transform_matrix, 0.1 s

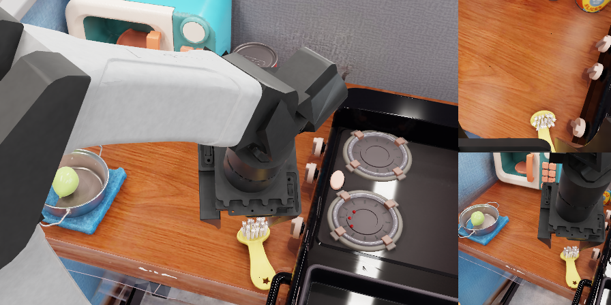R 246 -88 67, 41 21 -89, 38 -93 -4, 56. Camera -166 -204 659, 64 21 -74, 31 -95 0
matrix: 0.832 0.377 0.406 0.246 0.318 -0.925 0.207 -0.088 0.454 -0.043 -0.890 0.067; gripper: 0.056

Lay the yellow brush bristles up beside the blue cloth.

matrix: 0.834 0.362 0.416 0.256 0.320 -0.932 0.170 -0.094 0.449 -0.008 -0.893 0.077
